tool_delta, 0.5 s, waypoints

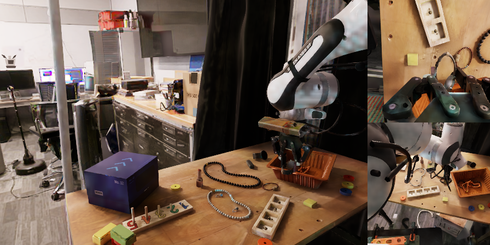R 345 354 750, 1 100 0, -59 0 81, 35. Camera 466, -1 25 97, 100 3 0

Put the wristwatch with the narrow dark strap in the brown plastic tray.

R360503511500500497465
